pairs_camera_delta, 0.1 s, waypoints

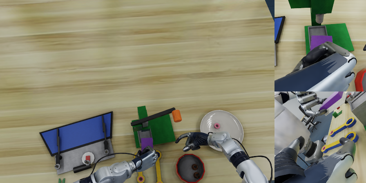R 181 221 909, -85 51 -13, -27 -22 94, 58, tips 17 60 138, 18 132 135, -1 78 86, -15 79 84, -29 84 78. L 37 236 889, 3 -31 95, 100 -7 -6, 45, tips -8 71 135, -11 130 133, 4 82 83, 18 84 81, 32 88 73. Camera 1030, -2 -43 -90

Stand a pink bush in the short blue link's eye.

R: position x=+39 y=-5 z=+11 rotation rx=+8.7 ry=+10.9 rz=-8.4 grip=+4 thumb thumb_x=+0 thumb_y=+0 thumb_z=+0 index index_x=+0 index_y=+0 index_z=+0 | L: position x=+0 y=-28 z=+31 rotation rx=+2.6 ry=-4.6 rz=-4.9 grip=-45 thumb thumb_x=+0 thumb_y=+0 thumb_z=+0 index index_x=+0 index_y=+0 index_z=+0
